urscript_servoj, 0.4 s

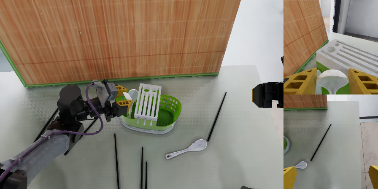R joints -13 77 99 -83 -5 -11, 275 -358 315, 49 -2 -87, -1 -100 1, 93. L joints -19 90 43 34 49 6, 343 58 205, 35 -92 -15, -93 -37 6, 38. Camera 32 22 849, 44 -2 -90, -5 -100 -1
servoj([-0.2256, 1.3402, 1.7238, -1.4516, -0.0903, -0.1898]) # right
rq_move(0) # right
servoj([-0.3386, 1.5633, 0.7434, 0.5932, 0.8546, 0.1122]) # left
rq_move(151) # left

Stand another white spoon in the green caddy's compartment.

servoj([-0.3382, 1.6034, 0.7055, 0.6262, 0.8539, 0.1188]) # left
rq_move(255) # left
